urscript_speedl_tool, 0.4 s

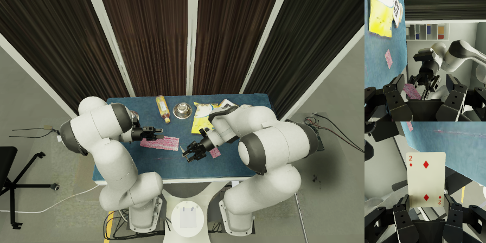R 25 1033 345, -82 34 -45, 47 86 -20, 52. L -120 1001 470, 100 0 2, 0 -100 0, 68. Camera 1189, 0 88 48, 100 0 0

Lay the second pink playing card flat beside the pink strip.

speedl(in_tool([0.114, -0.074, -0.060, 0.54, 0.50, -0.43]), a=5) # right
rq_move(128) # right
speedl(in_tool([0.000, 0.000, 0.000, 0.00, 0.00, 0.00]), a=5) # left
rq_move(51) # left
